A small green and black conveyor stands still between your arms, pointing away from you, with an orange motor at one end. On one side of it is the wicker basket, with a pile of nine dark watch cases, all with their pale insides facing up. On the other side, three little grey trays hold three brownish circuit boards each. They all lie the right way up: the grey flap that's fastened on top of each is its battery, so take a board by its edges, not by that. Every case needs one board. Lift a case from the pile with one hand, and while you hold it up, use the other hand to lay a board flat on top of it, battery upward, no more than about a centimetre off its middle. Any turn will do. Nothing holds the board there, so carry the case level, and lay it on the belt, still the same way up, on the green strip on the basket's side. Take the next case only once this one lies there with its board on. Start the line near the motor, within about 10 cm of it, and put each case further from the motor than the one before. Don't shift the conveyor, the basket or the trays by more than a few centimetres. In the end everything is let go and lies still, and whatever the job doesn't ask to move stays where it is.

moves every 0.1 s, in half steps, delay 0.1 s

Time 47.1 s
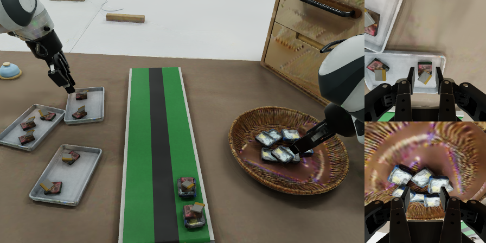C541 R574617361475591533421500439051e584498241 L427622420524597506475500597034e409520303

R475520465 L506524503
R473530477 L507528504
R474536489 L509528505
R480538501 L510528507
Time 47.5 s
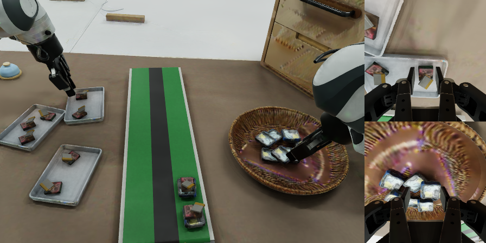C541 R571620358475591532421500439051e584498241 L427626420524597506475500597034e409520303

R485540507 L511528505
R488536510 L511522505
R490530510 L510518507
R490520510 L509512505
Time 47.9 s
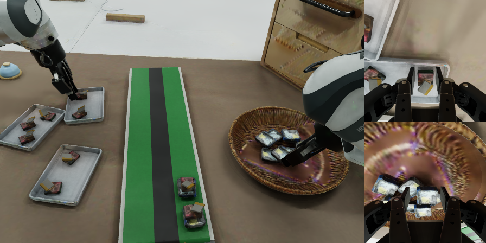C541 R570623358476591533420500440050e584497243 L428629420524597506475500597034e410521304

R489512512 L506508506
R489508512 L506504506
R489506512 L506502506
R492506509 L506502506
